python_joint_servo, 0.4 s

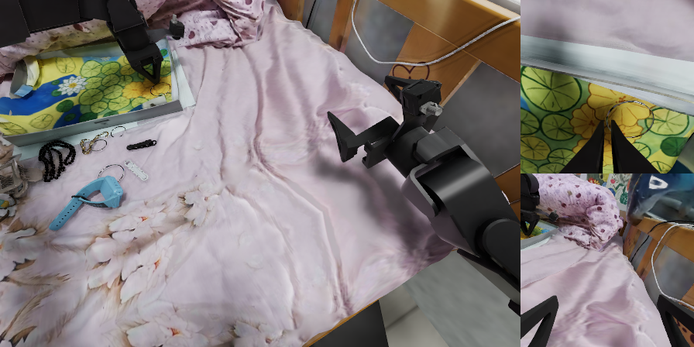R joints -6 39 36 -131 -9 -18 29, 492 -131 140, 91 42 -5, 41 -85 33, 99. L joints 85 -31 -110 45 84 -42 -62, 695 286 20, 3 -1 -100, -85 -53 -2, 7. Torso joints 220. Base. Camera 218 27 401, 48 0 -87, 0 -100 0
right.servo_j([-0.108, 0.679, 0.621, -2.285, -0.161, -0.308, 0.512])
right.gripper.move(0.099)
left.servo_j([1.481, -0.536, -1.920, 0.782, 1.467, -0.728, -1.080])
left.gripper.move(0.007)
torso.move(0.220)
base.move(0.000, 0.000, 0.000)

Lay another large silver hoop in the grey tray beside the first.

left.servo_j([1.506, -0.550, -1.920, 0.828, 1.507, -0.690, -1.146])
left.gripper.move(0.028)
